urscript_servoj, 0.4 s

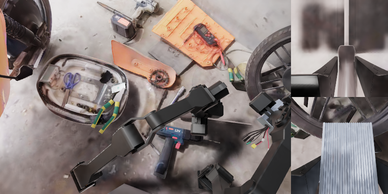R joints -42 67 59 -49 3 5, 214 -436 183, 37 -40 -84, -74 -67 0, 60. L joints -58 137 115 -56 9 37, 248 -220 26, -3 -26 -96, -99 11 0, 20. Camera 32 1 853, 34 1 -94, 2 -100 -1
servoj([-0.7358, 1.1651, 1.0247, -0.8538, 0.0473, 0.0805]) # right
rq_move(77) # right
servoj([-1.0132, 2.3993, 2.0100, -0.9697, 0.1624, 0.6450]) # left
rq_move(197) # left

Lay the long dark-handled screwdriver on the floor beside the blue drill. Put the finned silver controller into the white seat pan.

rq_move(198) # right
servoj([-1.0133, 2.4029, 1.9976, -0.9533, 0.1621, 0.6457]) # left
rq_move(255) # left
